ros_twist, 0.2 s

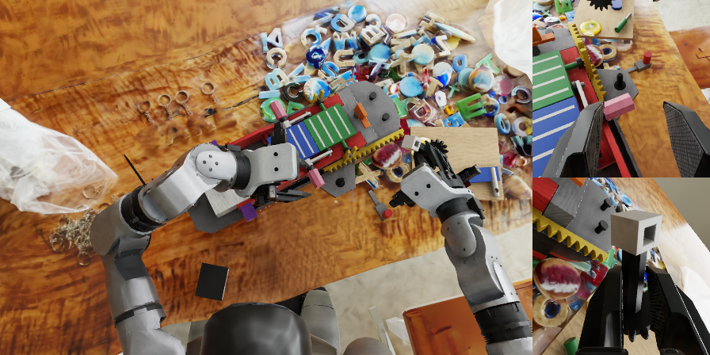R 336 -243 130, 90 23 -36, 42 -61 67, 15. L 276 -56 153, 6 -84 -54, -100 -7 0, 40. Camera 117 -2 846, 23 1 -97, 4 -100 0

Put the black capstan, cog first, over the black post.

right_twist: {linear: {x: -0.013, y: 0.039, z: 0.016}, angular: {x: 0.23, y: -0.06, z: -0.05}}
right_gripper: {position: 0.000}
left_twist: {linear: {x: 0.000, y: 0.000, z: 0.000}, angular: {x: 0.00, y: 0.00, z: 0.00}}
left_gripper: {position: 0.040}
